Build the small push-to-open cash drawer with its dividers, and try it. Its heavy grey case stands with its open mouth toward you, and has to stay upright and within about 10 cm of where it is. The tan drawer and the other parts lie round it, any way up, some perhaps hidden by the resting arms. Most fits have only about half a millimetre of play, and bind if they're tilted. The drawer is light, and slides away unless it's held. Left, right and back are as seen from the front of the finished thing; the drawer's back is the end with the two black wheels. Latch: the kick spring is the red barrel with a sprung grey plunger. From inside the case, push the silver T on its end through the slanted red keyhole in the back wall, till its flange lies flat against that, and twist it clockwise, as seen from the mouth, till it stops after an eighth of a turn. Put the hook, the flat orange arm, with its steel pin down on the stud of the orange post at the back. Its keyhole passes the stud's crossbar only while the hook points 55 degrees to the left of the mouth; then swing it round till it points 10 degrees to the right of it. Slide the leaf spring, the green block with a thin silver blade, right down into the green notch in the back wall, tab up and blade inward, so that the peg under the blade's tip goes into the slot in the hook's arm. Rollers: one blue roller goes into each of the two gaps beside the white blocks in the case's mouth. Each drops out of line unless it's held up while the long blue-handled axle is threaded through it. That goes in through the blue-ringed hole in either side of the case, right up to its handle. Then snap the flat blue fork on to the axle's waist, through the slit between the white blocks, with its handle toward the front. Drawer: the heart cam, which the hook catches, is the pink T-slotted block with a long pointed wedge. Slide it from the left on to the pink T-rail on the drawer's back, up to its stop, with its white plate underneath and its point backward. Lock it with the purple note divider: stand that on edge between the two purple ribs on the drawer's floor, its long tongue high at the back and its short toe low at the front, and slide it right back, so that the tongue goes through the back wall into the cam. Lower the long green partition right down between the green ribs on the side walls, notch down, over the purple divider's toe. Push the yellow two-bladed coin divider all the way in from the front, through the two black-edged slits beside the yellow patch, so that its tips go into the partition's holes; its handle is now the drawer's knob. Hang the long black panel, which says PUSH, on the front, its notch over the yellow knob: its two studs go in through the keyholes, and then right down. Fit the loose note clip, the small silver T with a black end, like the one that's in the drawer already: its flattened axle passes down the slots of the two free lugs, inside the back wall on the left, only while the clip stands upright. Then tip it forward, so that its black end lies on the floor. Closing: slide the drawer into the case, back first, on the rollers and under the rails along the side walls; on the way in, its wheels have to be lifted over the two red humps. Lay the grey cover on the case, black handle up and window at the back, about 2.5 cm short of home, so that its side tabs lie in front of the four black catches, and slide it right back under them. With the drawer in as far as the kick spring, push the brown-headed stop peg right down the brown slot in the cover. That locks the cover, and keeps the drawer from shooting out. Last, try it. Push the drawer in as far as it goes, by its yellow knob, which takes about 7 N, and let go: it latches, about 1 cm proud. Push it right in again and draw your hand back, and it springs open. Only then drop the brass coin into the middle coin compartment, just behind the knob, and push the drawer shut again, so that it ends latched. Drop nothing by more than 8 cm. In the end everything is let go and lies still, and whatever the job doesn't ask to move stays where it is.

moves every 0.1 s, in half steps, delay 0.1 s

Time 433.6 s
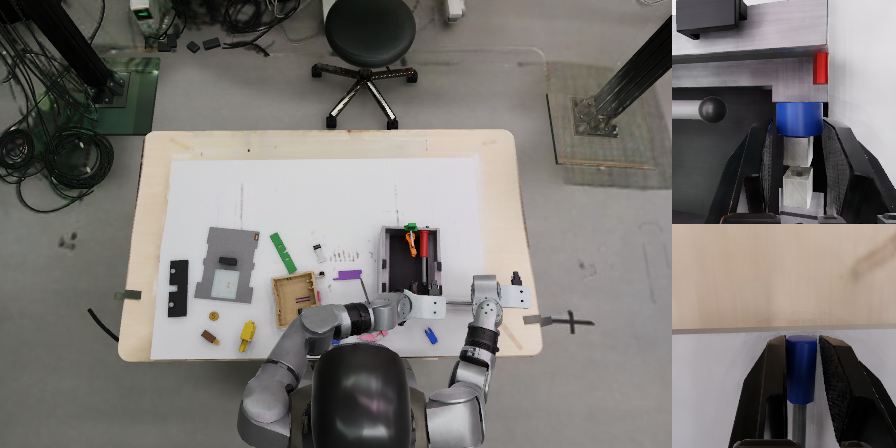C572 R593778294532595497498497400017e565726251 L554776295548585519497524403025e494713272

L498500500
hold
hold
hold
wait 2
R494500500
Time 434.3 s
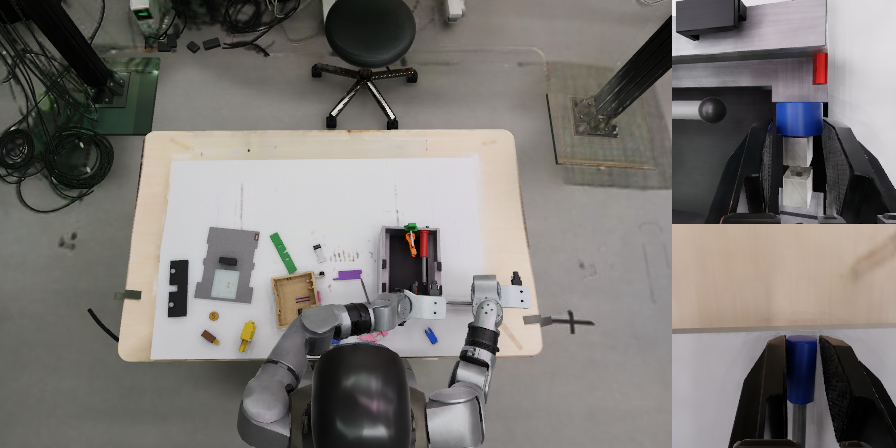C572 R593778294531595497498497400017e565726250 L554776294548585520497524403025e494713272

R488500501
R484500501
R482502501
R484502501
R482502501
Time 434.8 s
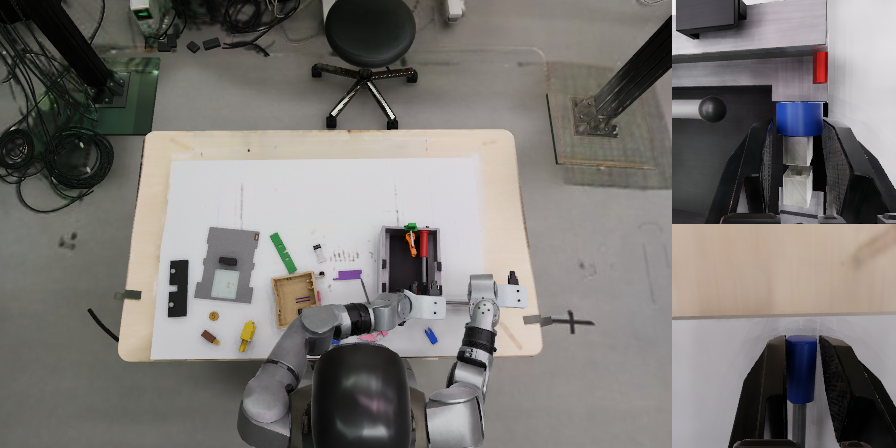C572 R591777294531595496498497400017e564727250 L554776294548586520497524403025e494713272

R486504501
R490504500
R494504500
R494504500
R494504500
R494504500
R494504500
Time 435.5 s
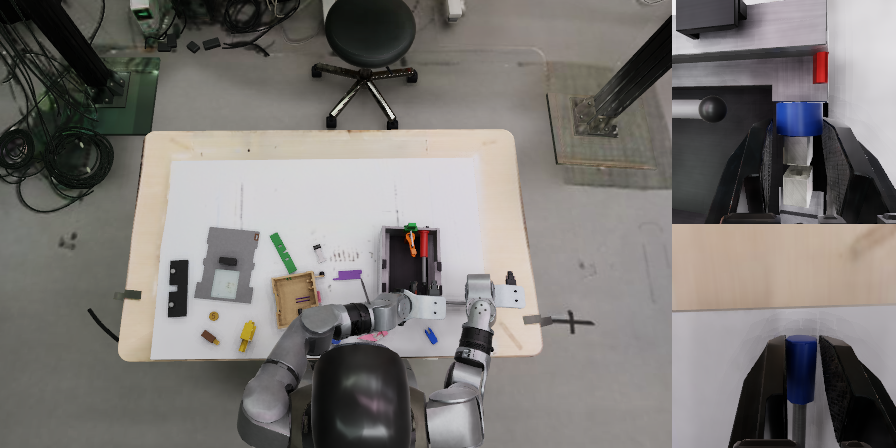C572 R590777294531595496498497400017e564727250 L554776295548586520497524403025e494713272

R496502500
hold
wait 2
R492502500
R486502501
R484500501
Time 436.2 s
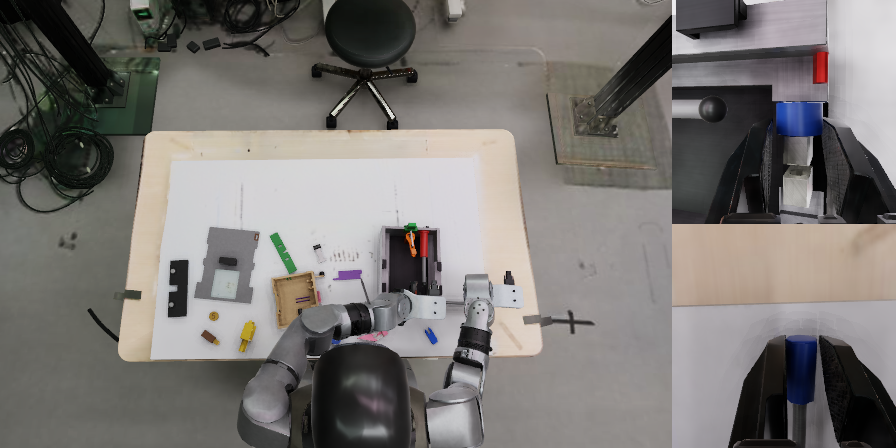C572 R589778294531595496498497400017e563727250 L554776295548586520497524403025e494713272

R484500501
R484498501
R484498501
R488500501
R496500500
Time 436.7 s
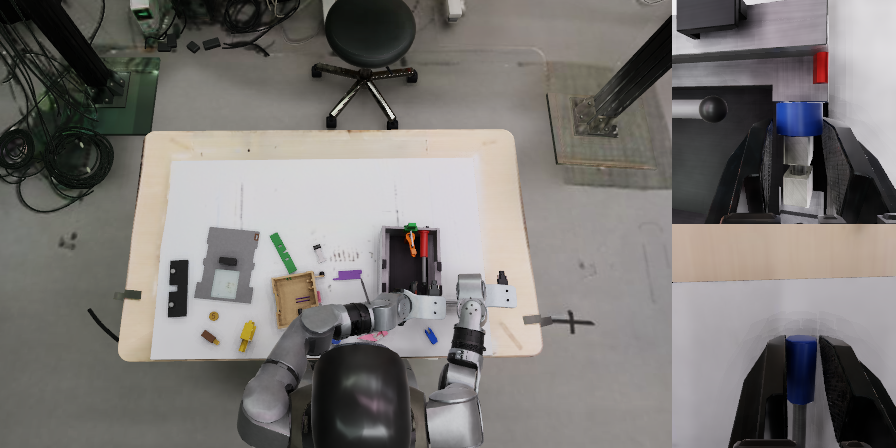C572 R585778294531595496498497400017e561728250 L554776295548586520497524403025e494713272

hold
hold
L502498500500500500514
L504494498500500500506
L504494498
L508492500
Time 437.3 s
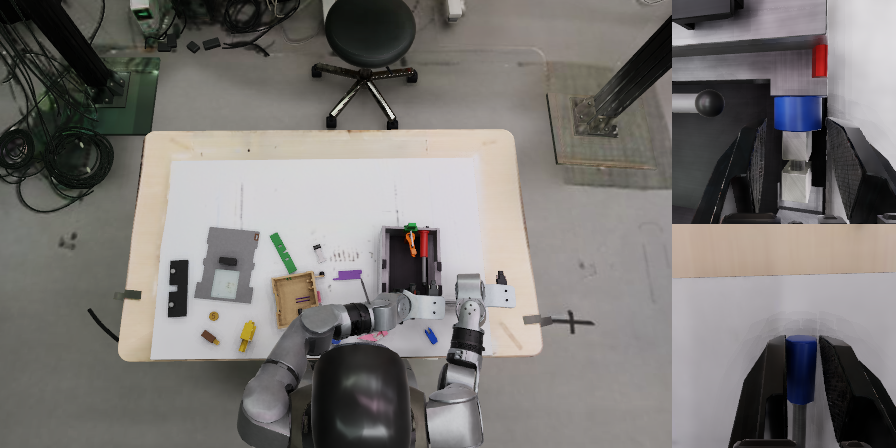C572 R585778294531595496498497400017e561728250 L553776294547586519497523403032e494713272

L508492502
L508492502
L508492502
L508492502
L508494502
L508494502
L508494500
L506494500
L506494500
L506496500
L506496502
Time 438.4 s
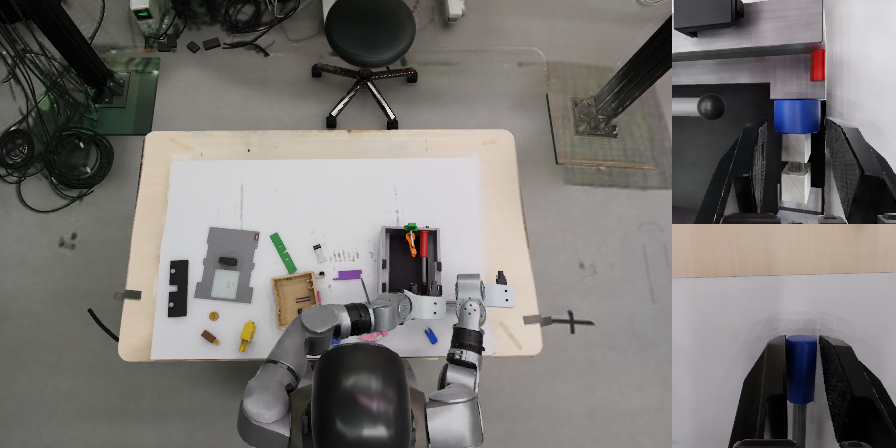C572 R585777294531595496498497400017e561728250 L553776294547586519496524403032e494713272

L506496502
L506496500
L508496500
L506496500
L506496500
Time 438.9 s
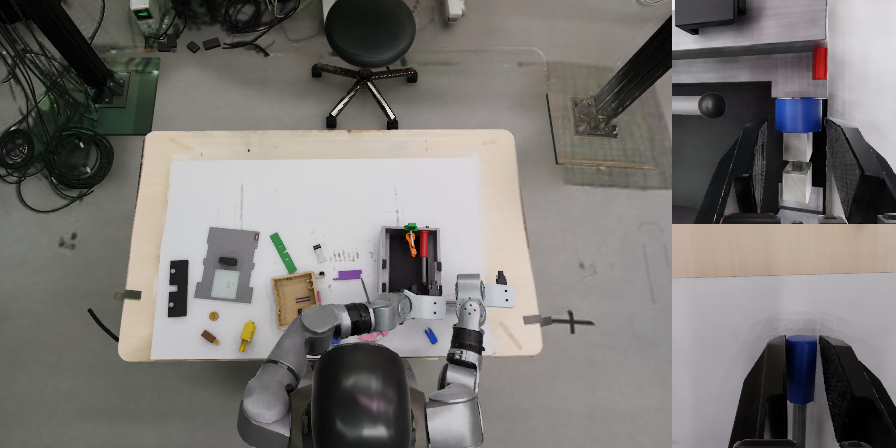C572 R585777294531595496498497400017e561728250 L553776295547586520497524403032e494713272

L506496498
L506496498
R506498498500500500514 L506496500
R510494498500500500506 L506496500
R514494495 L506496500
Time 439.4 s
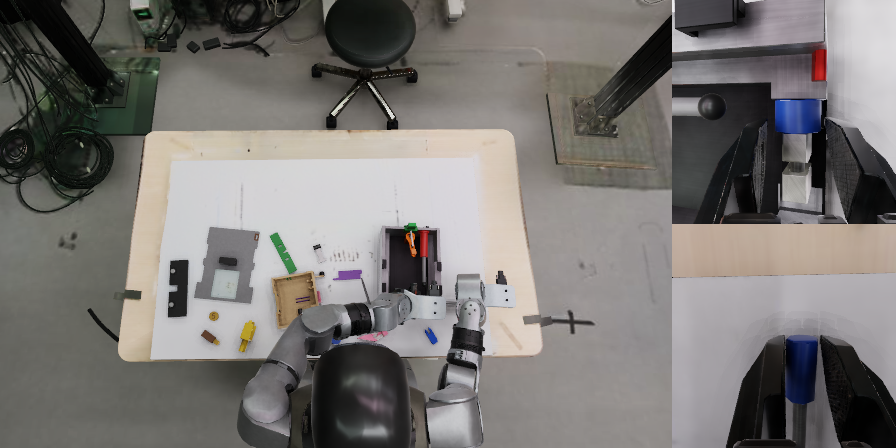C572 R585777294531595497499497400022e561728250 L553776294547586519497524403032e494713272

R510496494 L506496500
R506500496 L506496500
R504500496 L506496500
R504500496 L504496500
R504500496
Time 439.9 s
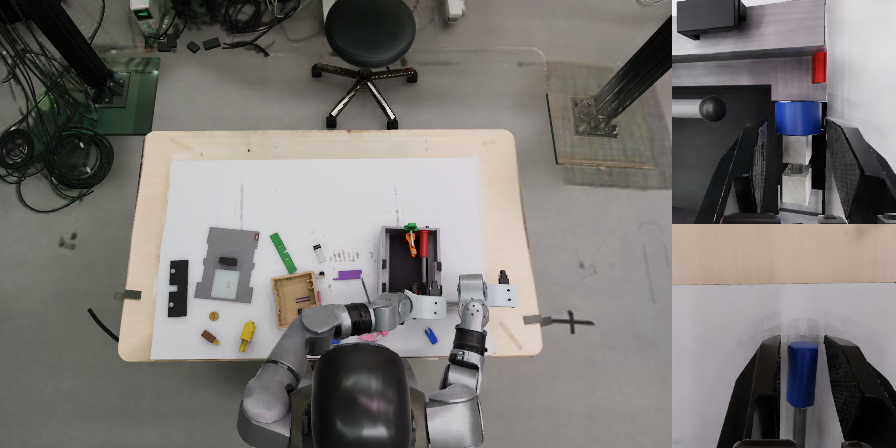C572 R586777294532595497500497400023e562728249 L554776294547586519497524403032e494713272

R504500496
R504500496
R504500496
R504500496
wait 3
R502500498500500500520 L490488496
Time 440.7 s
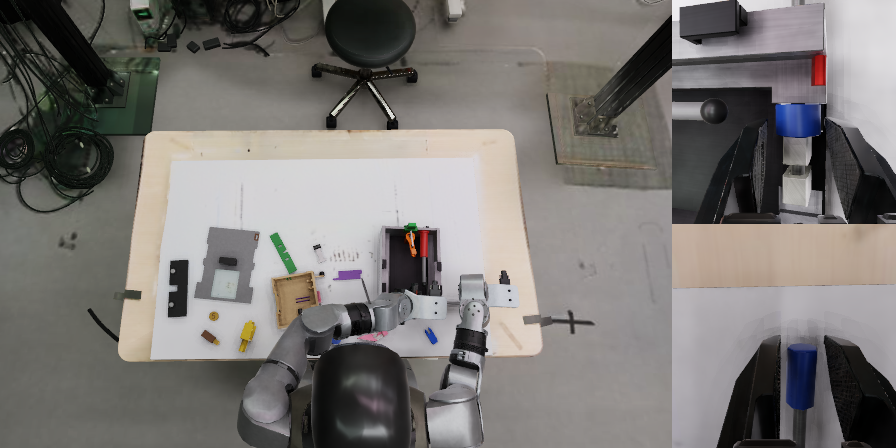C572 R586777294532595497499498400023e562728249 L554775294548586519497524403032e492713273

R500500498500500500520 L480474493
R500500500500500500511 L475452485496498496500
L481434475492498492500
L497422472481492483500
L509416472473488475500
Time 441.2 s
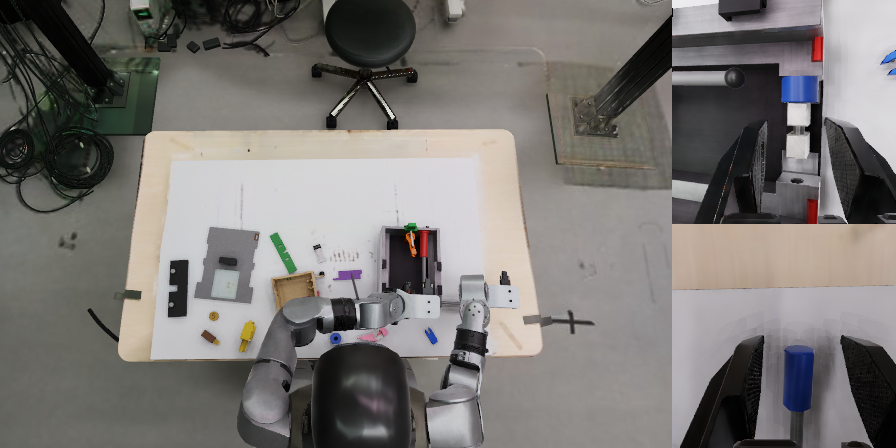C572 R587777294531595497499497400042e562728249 L549767293549585519499522402032e486712276

R490488502 L511416477467482472500
R480474505 L509418480465480472500
R478456509 L511416481467480470500
R478448507 L507418484467480472500
R489442525508494492500e391498559 L500432494473480473500
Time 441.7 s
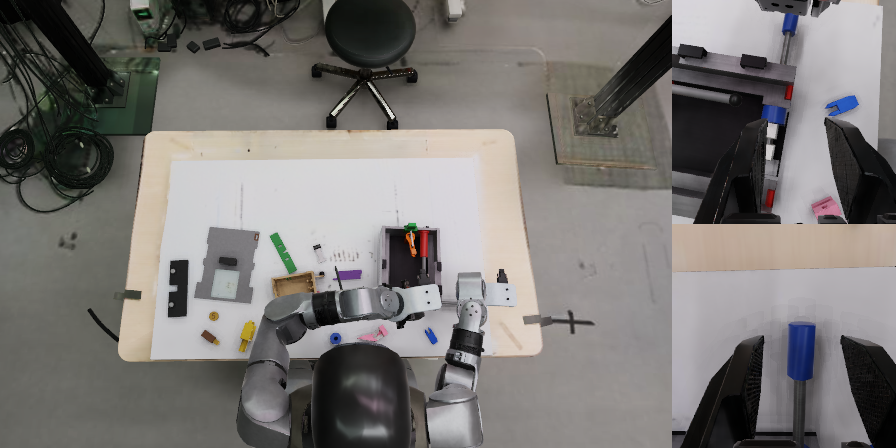C572 R582772296529596499499500400042e558728250 L551750289564577508515498401032e480713277

R505446526507492482500 L494444498477480477500
R529450525509492474500 L492454502481482479500
R501446556517484481500 L490458504481482481500
R491442570521482481500 L488460507481482481500
R491442572523482481500e477484529 L488462507481482481500
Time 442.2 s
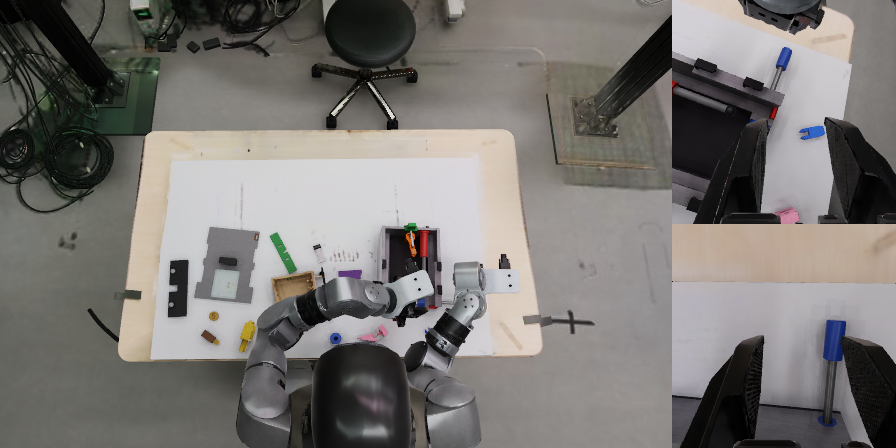C572 R583761303539592509504508400042e546727259 L550739289574567508528479406032e477717274

R491440572523484479500e475482531 L484464507483482481500e480510491
R491442568523484479500 L482466507483482481500e474510491
R495444564521484479500 L482466505483482479500
R489440571523482479500 L478466507483480479500
R490434575525482479500 L469470514487478481500
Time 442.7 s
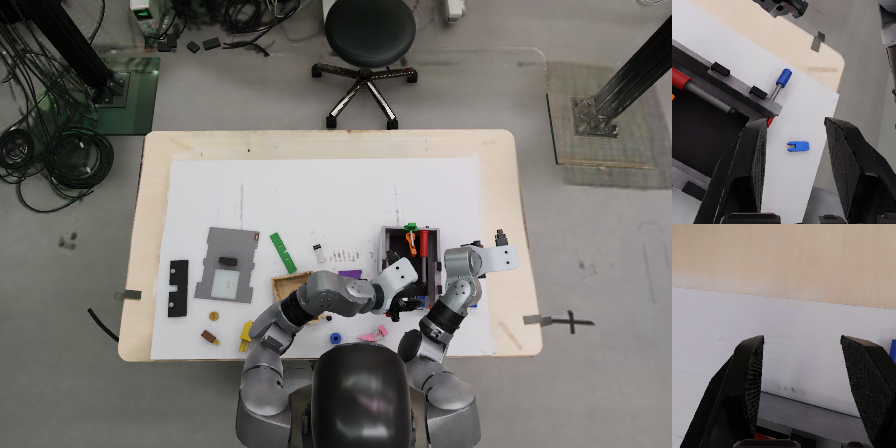C572 R583749317549583528516523404042e543724264 L546733292581558513539465415032e473720271

R487438573523482481500 L465474516487478483500
R485438573523482481500e493480526 L461478516489478482500
R485436573523482479500e495480526 L459478516487476483500e463510478
R485440569523484479500 L461478514489478482500e465508478
R475438561523482479500 L451478512489476482500
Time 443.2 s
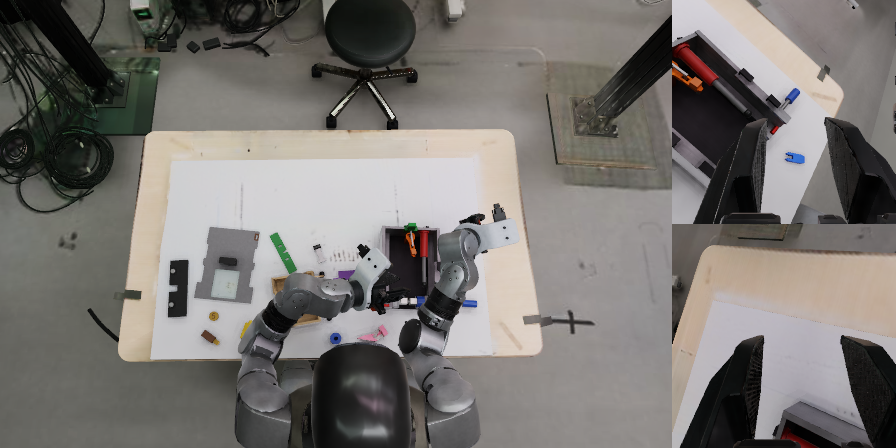C572 R583737331556569546530535411042e544721269 L537728297583550525549453427032e467723266

R465426558525480477500 L437484513491472484500
R464432546523482481500 L439490513493474488500
R462432542523480481500 L440488509495476488500
R460426540525480479500 L432492511496474490500
R458426540525480479500 L430496509494474492500
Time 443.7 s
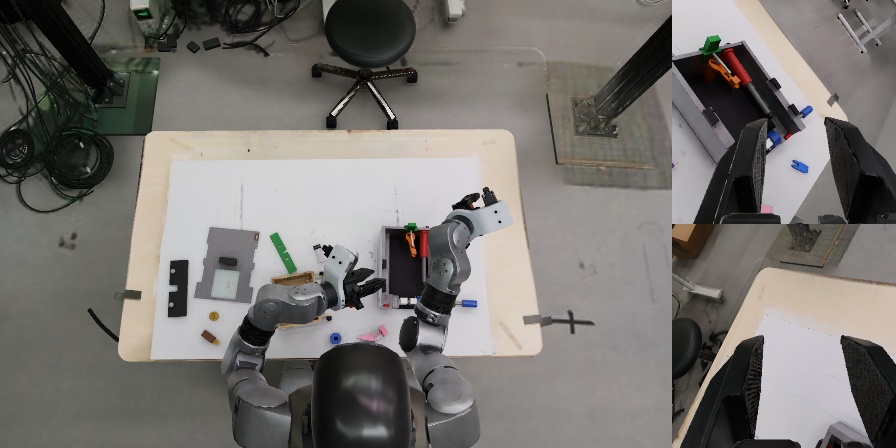C572 R578727340557554561544543421042e544720270 L524726301581544540559444441032e459725258

R456426538525482479500 L430496505498476492500
R456426538525480481500 L426500500498476494500
R456424536525480481500 L422502498500476498500
R454424536525480481500 L422500496500476500500
R454424536525480479500 L422502494500478500500
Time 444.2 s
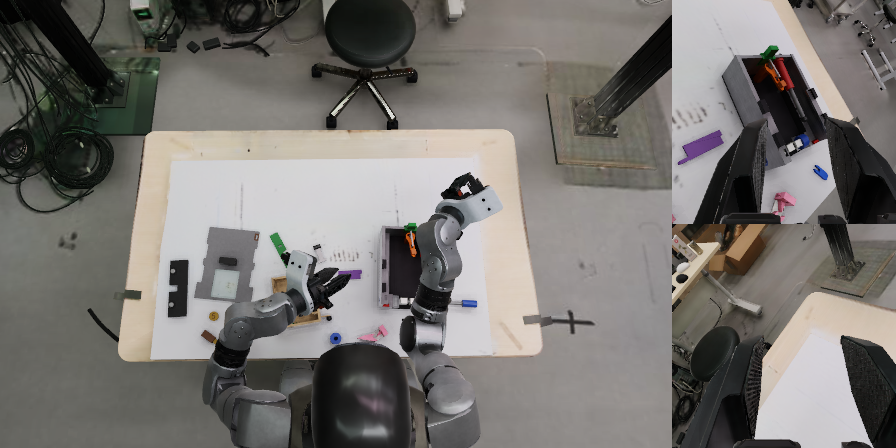C572 R571714347555537575559547434042e544719271 L506727303571543555569442456032e451725247

R454426534525480479500 L422504492500478500500
R454430534523482479500 L421504490502480504500
R452428534523482481500 L419504486502480508500
R453428532523482481500 L419506484502482510500
R453430530523480481500 L419506480503482512500
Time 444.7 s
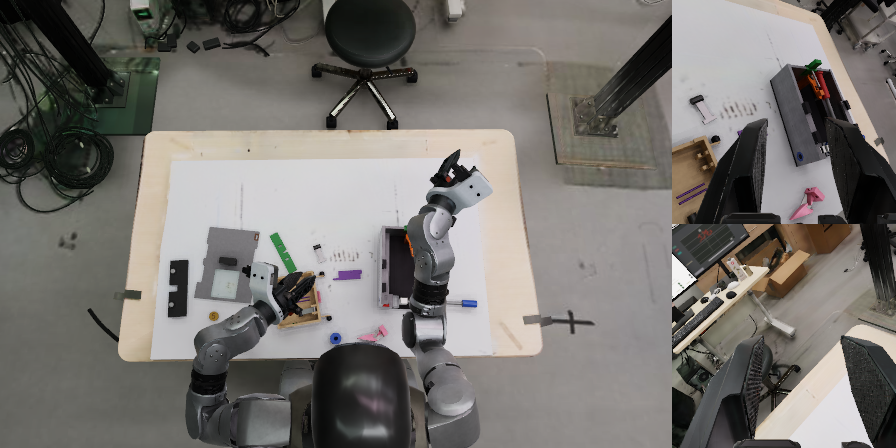C572 R564701354548517586572547450042e544717274 L488728302560544567577444469032e446723234

R451430530525480479500 L417506478503482514500
R453430530525480479500 L419508476503484514500
R447436519523480479500 L419506474503484516500e491472442
R442442509523480481500 L417508472503484518500e493468442
R438444503523480481500 L420506470503486520500
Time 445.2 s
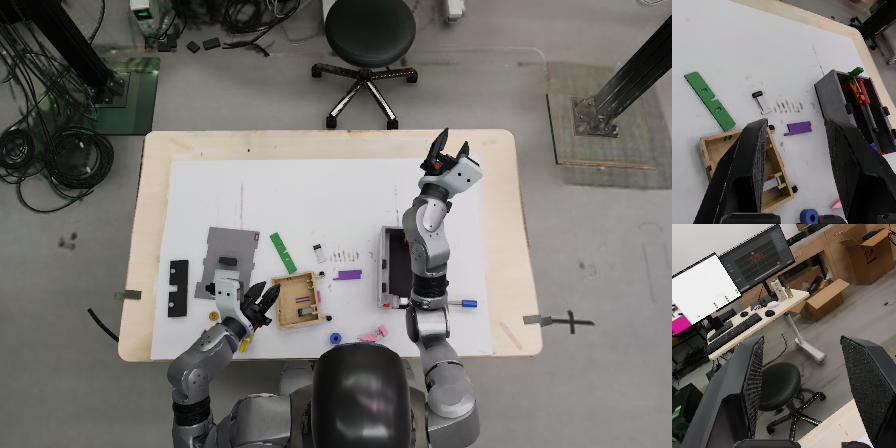C572 R556690359537498593584543467042e545714276 L470730297546548575585452479032e445719223

R436444495523480479500 L419500472505488522500
R433446489523480479500 L420502466503490524500
R435448485521482479500 L420504464503490526500
R431448483523480479500 L422514462504492532500
R425448482525478477500 L424524460502496536500
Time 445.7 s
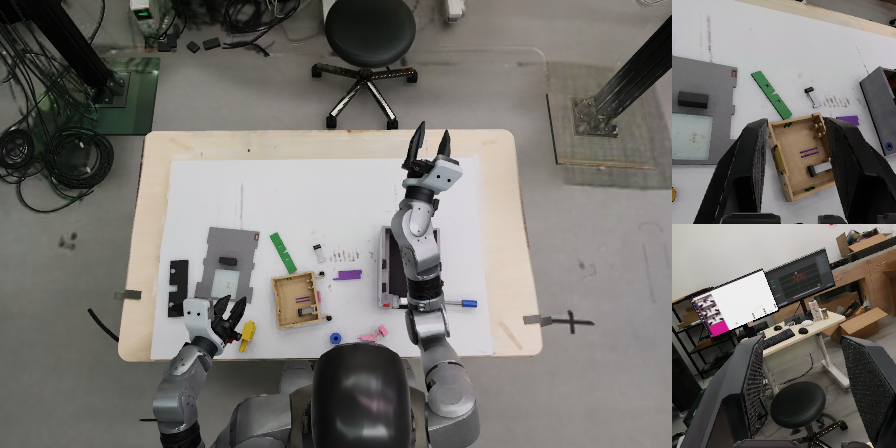C572 R543681358521480596593533486042e545714276 L452730290530551581594468486032e446713211

R437454483521480481500 L438524467500498532500
R433452483523480479500e508494506 L444534467500502534500
R427450481525478477500 L448546464498504538500
R437458483521480483500 L456542468496504532500
R433456483519478483500 L479524479495504518500
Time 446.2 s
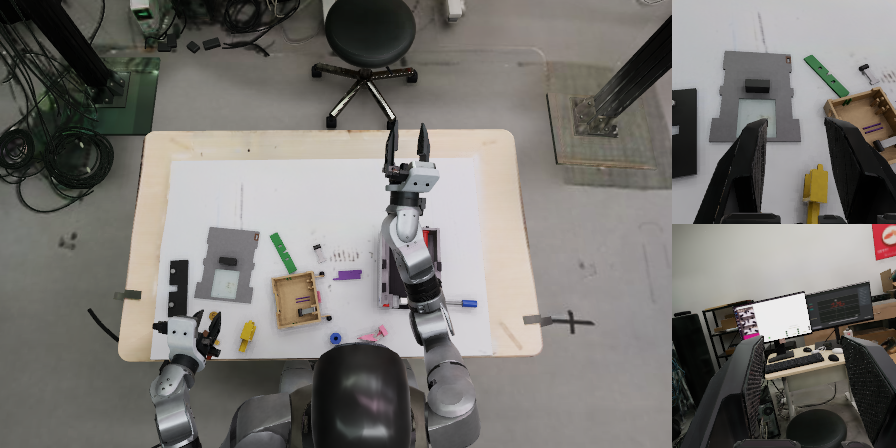C572 R531674355504466594598520503042e547714276 L440736284517554582598490486032e450710204

R429448481523478479500 L491512486494502506500
R441454483521482483500 L495508488
R443458483519482483500 L497508488
R445458483519484483500 L497508488
R443456483519484483500 L497508488
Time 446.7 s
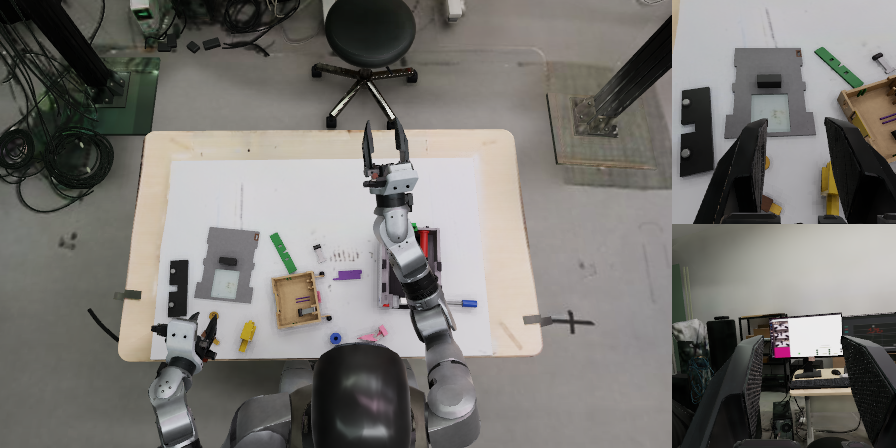C572 R519667352486455588598506518042e547712277 L439737284516555582599495484032e450710203

R461468488516488489500 L497508488
R467474490514490491500 L497508488
R469474489512490491500 L497508488
R469472487512492491500 L498506492
R473476487512492493500 L498504494
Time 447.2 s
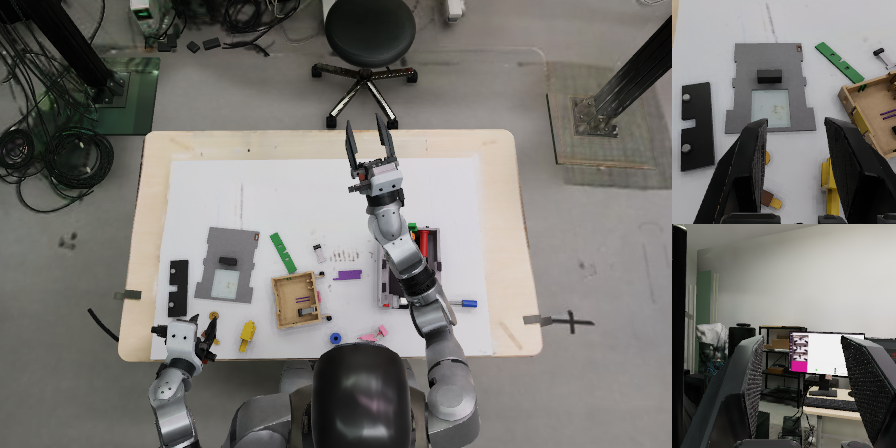C572 R511663351474450583596496527042e546710279 L439738283516556581599495484032e450710203

R479478489510494494500 L500502496
R482478491510494496500
R484478491508494496500
R482478491508494496500
R482478491508494496500
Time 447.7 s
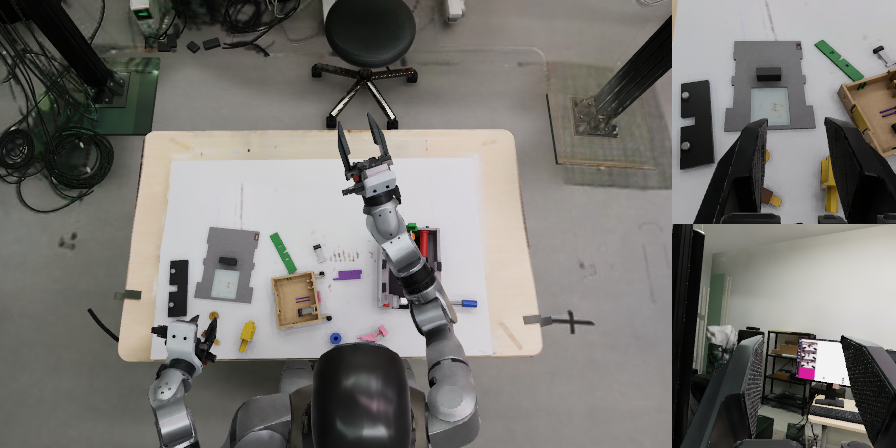C572 R508661349469448580595490531042e546709280 L439738282516557581599495484032e450709203

R486480493508496498500
R492484494506498500500
R494484494
R494484494
R494484494
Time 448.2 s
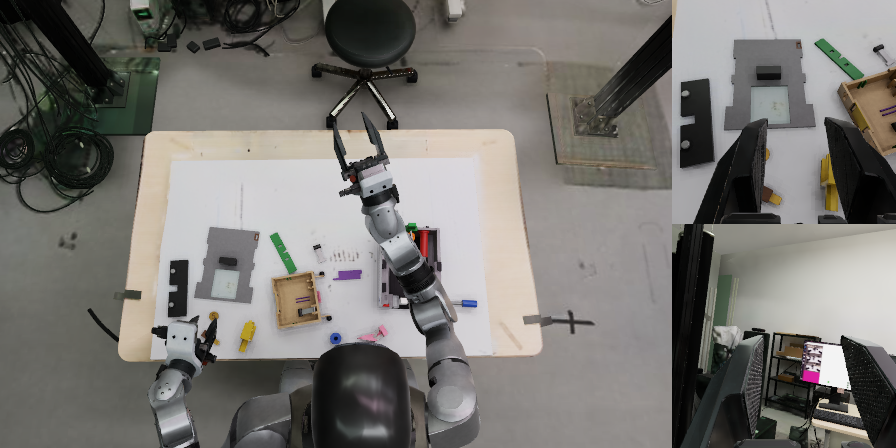C572 R506661349466448578594488533042e546708280 L439738282516557581599495484032e450709203

R494484494
R496484494
R496484494
R496488496
R498488496
R498488496
R498490496
R498490496
R498490496
R498490496
R498490496
R498490496
R498490496
R498490496
R498490496
R498492498
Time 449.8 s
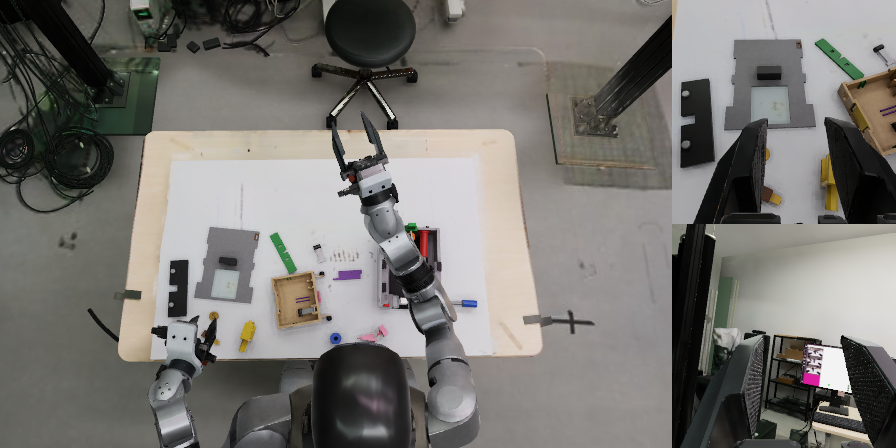C572 R506659348466447577594487533042e546708280 L439738282516557581599495484032e450709203

R500496498
hold
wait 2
R477500481510492490500
R452504462517482479500
R435514445523476471500
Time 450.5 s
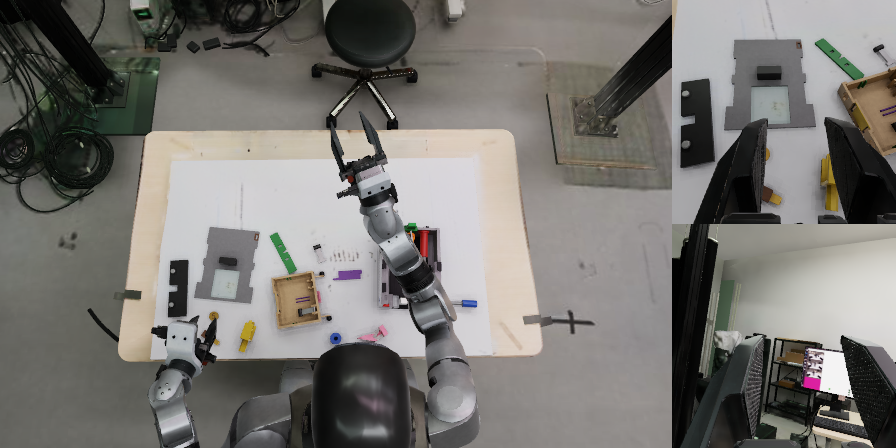C572 R504658347462445575592484535042e546707280 L439738282516557581599495484032e450709203

R435522441521476469500
R458518460515484477500
R458518458515482479500
R452522454517480475500
R462520464513484481500
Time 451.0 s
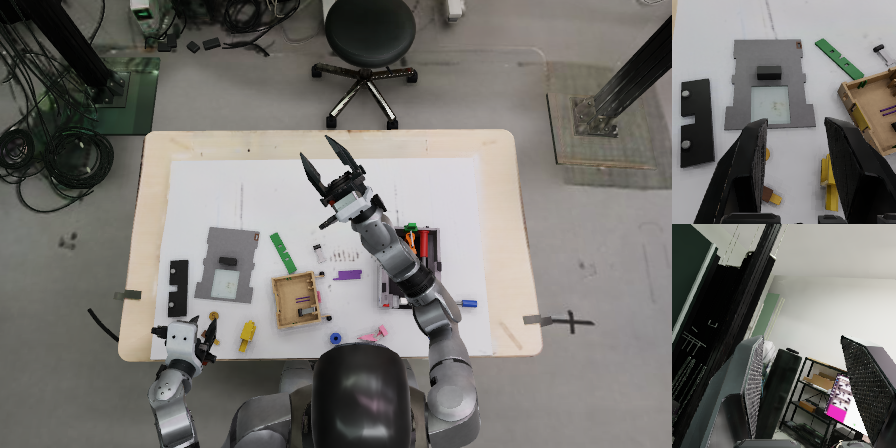C572 R491661336441444558581461545042e548709280 L439738282516557581599495484032e450709203

R460520460513484479500
R454524454515482477500
R464522464511486479500
R462520462513484479500
R456520454517480477500
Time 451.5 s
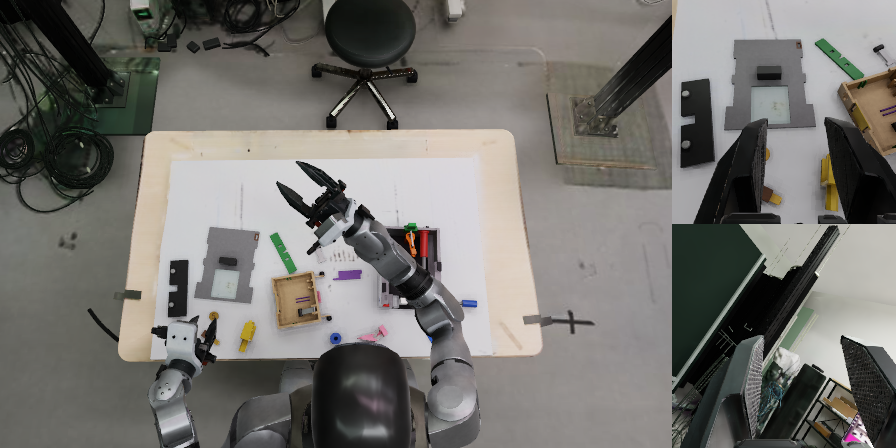C572 R482665326425450544567444550042e549708280 L439738282516557581599495484032e450709203

R462516464513484481500
R462518466513486479500
R456520460515484475500
R466516468513486481500
R464520466513486481500
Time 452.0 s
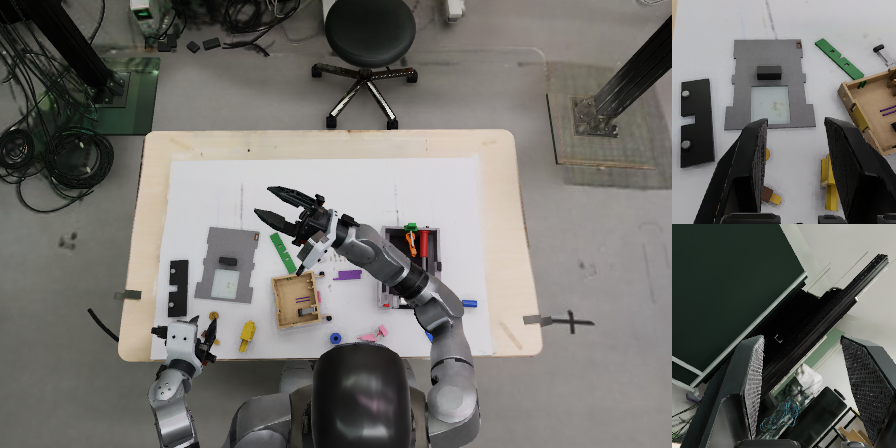C572 R472668316413459526549428550042e548706281 L439738282516557581599495484032e450709203

R458524460515482477500
R465518470511486481500
R475528469513486479500
R478540463515484475500
R486558455519480469500
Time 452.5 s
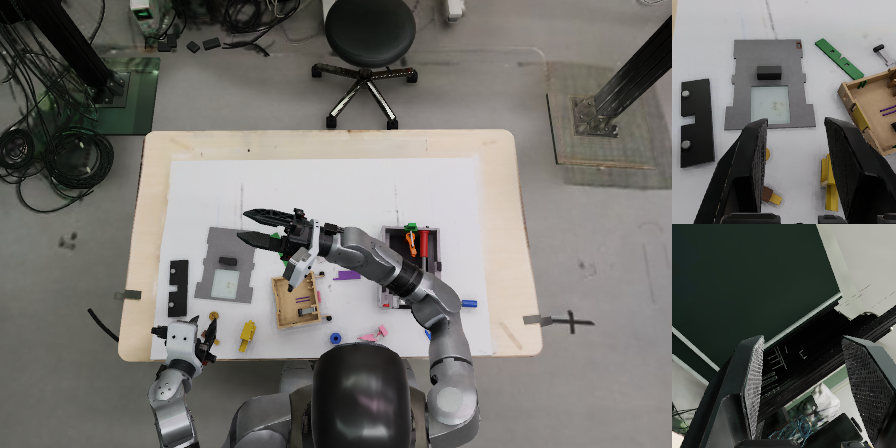C572 R464673307405471511531416546042e546704282 L439738282516557581599495484032e450709203

R496566458521480469500
R503546476513488479500
R505548474513486479500
R505558470515486475500
R505544478511488481500
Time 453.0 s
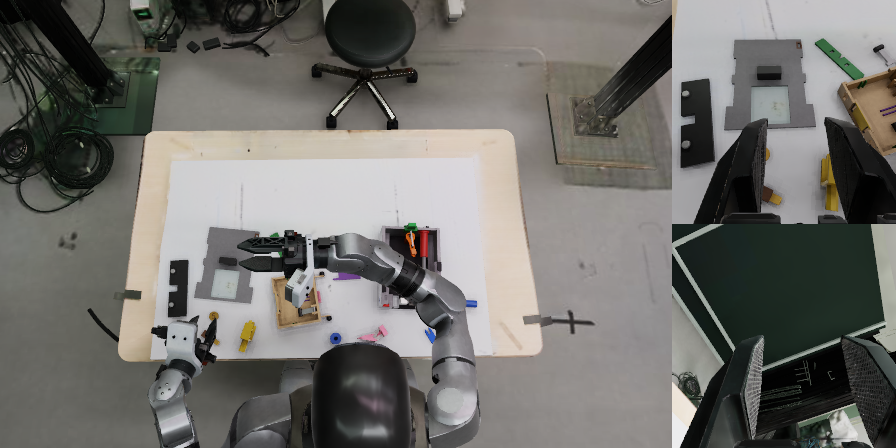C572 R463686298401491494506407535042e548703283 L439738282516557581599495484031e450709203

R505546474511488479500
R505554470515486475500
R505542478511490481500
R505544474513488481500
R505552470515486477500
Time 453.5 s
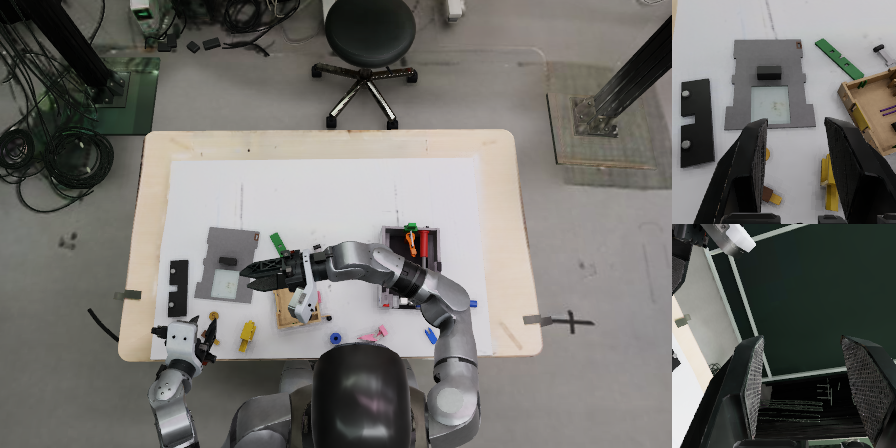C572 R464697290402510483486404524042e550702283 L439738282516557581599495484031e450709203

R505540478511490481500
R505544476513488479500
R505552472515486477500
R503542478511490481500
R503544476513488481500e496488504
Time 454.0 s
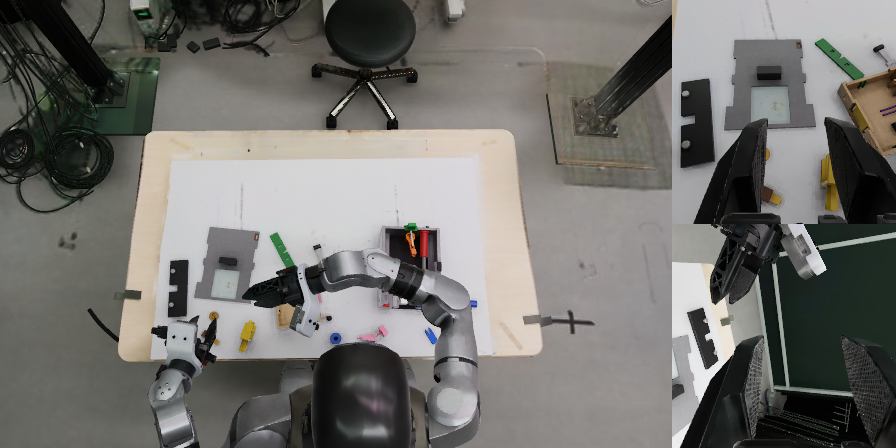C572 R465709283408529475468406510042e550701283 L439738282516557581599495484031e450709203

R502552468515486477500e490486506
R501540478511490481500
R503544478511490479500
R505552474515486475500
R519564477521484469500
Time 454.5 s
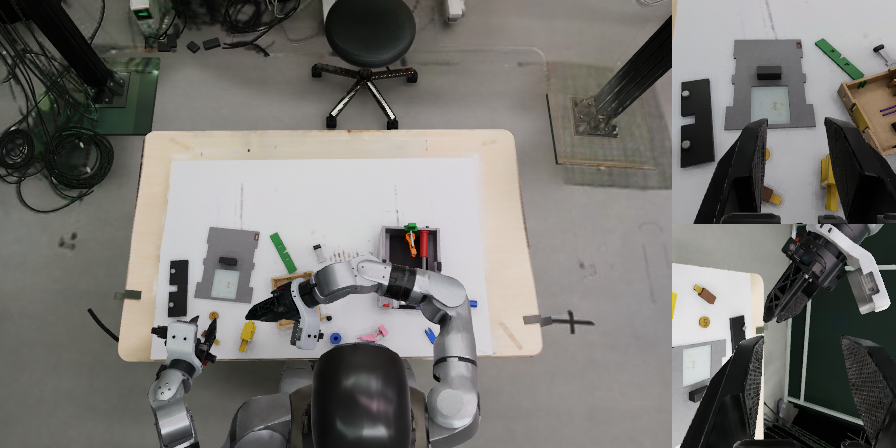C572 R466719276417547469452412494042e548699284 L439738282516557581599495484031e450709203

R531566486523484469500
R544562498523484469500
R550562504523484469500
R552562506523484469500
R552562506525484469500
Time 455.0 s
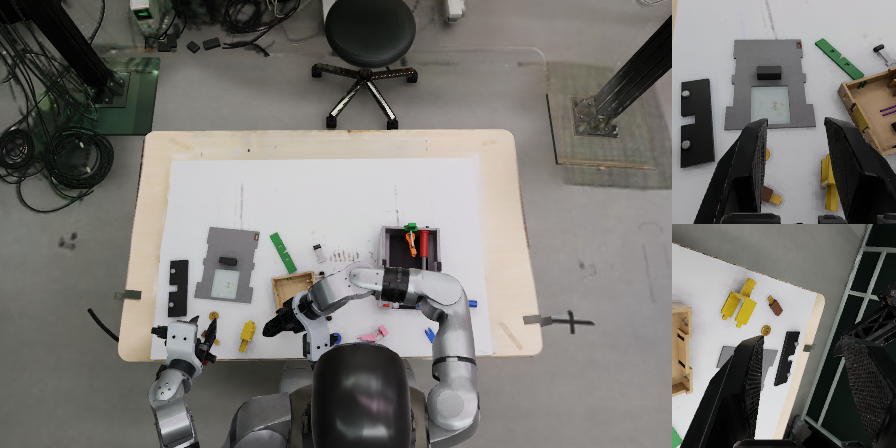C572 R474734273437571469435430470042e547697285 L439738282516557581599495484031e450709203

R554560507525486469500
R554560507525486469500
R554560507525486469500
R554562505524484467500
R552562506525484469500
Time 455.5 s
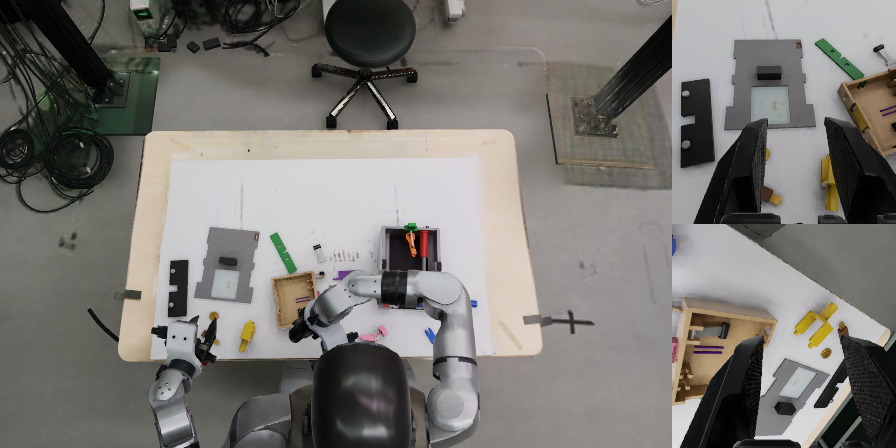C572 R486747274461589478426456449042e547696285 L439738282516557581599495484031e450709203

R552562506525484469500
R548558506523486471500
R542550504519488475500
R534542502515492479500
R520526503509498488500
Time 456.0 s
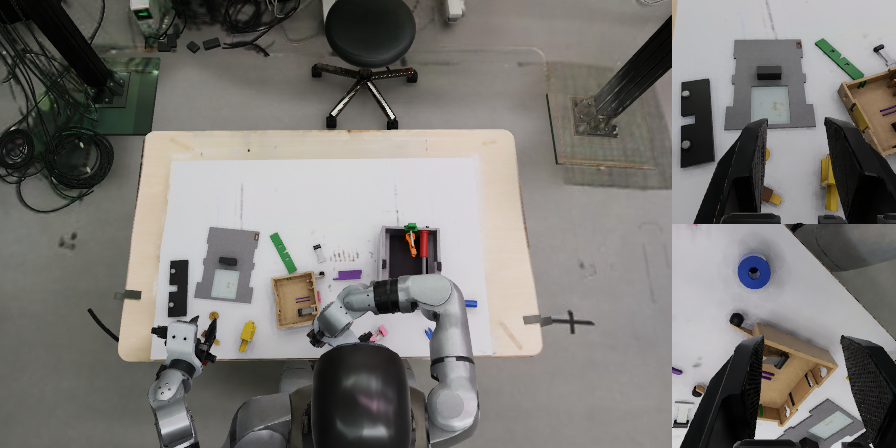C572 R498760274486599492429485432042e544698285 L439738282516557581599495484031e450709203

R516522501508498490500
R514522501506500490500
R516522499506498490500
R512520499504500492500
R512518501504502494500
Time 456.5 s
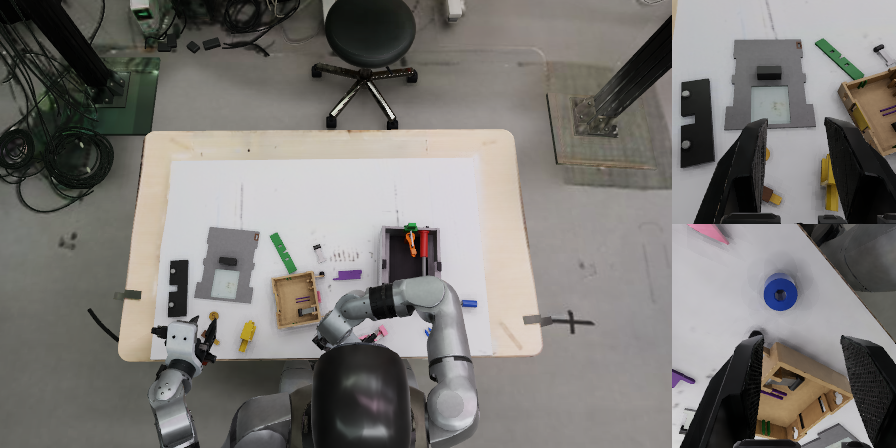C572 R501764274493600497431493428042e543699284 L439738282516557581599495484031e450709203

R510518502504502494500
R510516502504502494500
R510516500504502494500
R506512500
R502508500
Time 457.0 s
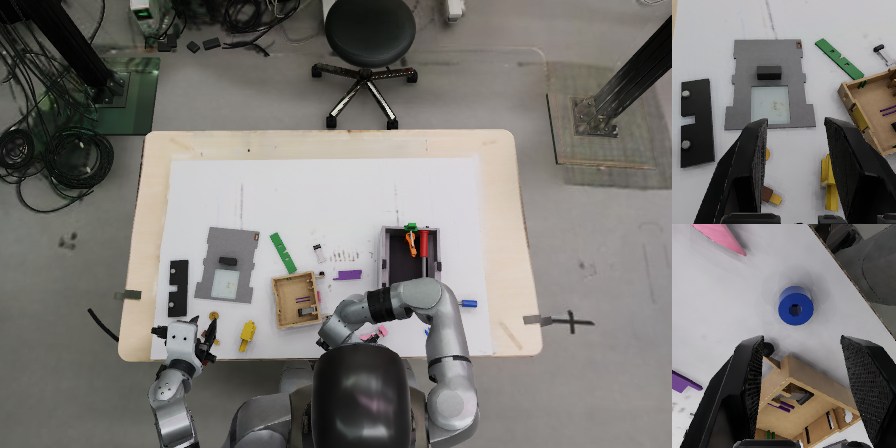C572 R503767274498600501433499426042e542700284 L439738282516557581599495484031e450709203

R500504500
hold
hold
hold
hold
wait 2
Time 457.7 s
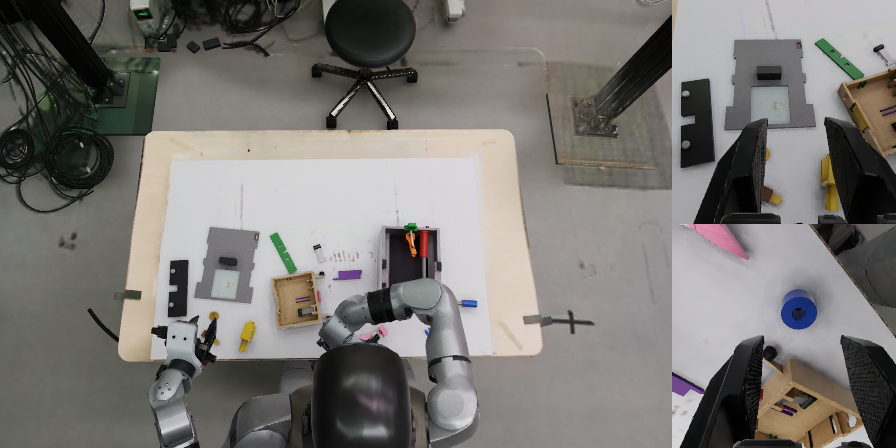C572 R504767274498600501432499427042e542701283 L439738282516557581599495484031e450709203

hold
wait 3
R500518498
R498532498500502500500
R500530500
R502528502
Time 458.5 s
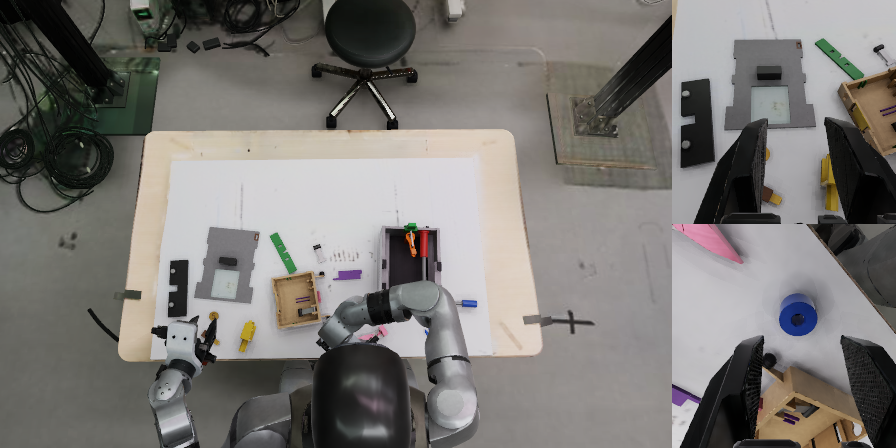C572 R504770274498600500430499428042e542703283 L439738282516557581599495484031e450709203

R502526500500500500500
R500526498
R502520500
R502518500
R502518500
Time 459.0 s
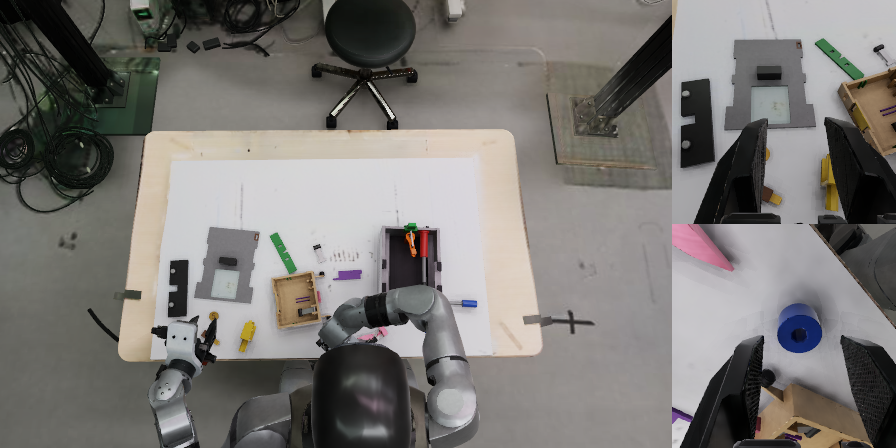C572 R503775274498600500430499429042e541705281 L439738282516557581599495484031e450709203

R502514498
R502514498
R502516498
R502512498
R504506500
